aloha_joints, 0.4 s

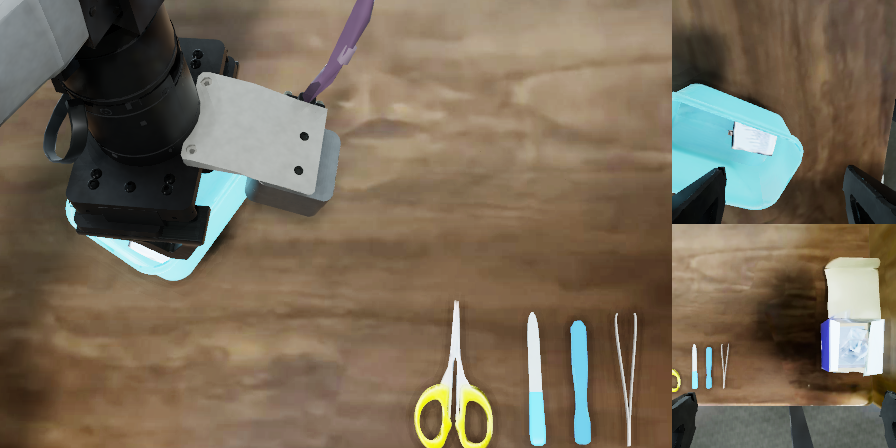R joints 15 75 92 -80 8 13, 275 -260 309, 46 -2 -89, -1 -100 2, 90. L joints -25 123 113 -88 4 71, 344 137 141, -14 -1 -99, -99 9 14, 59. Camera 148 -2 700, 30 8 -95, 2 -100 -8
[-0.437, 2.145, 1.979, -1.531, 0.072, 1.234, 0.66, 0.259, 1.310, 1.604, -1.396, 0.137, 0.229, 1.00]

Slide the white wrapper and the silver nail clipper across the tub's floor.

[-0.336, 2.173, 2.047, -1.538, 0.075, 1.694, 0.66, 0.259, 1.310, 1.604, -1.396, 0.137, 0.229, 1.00]
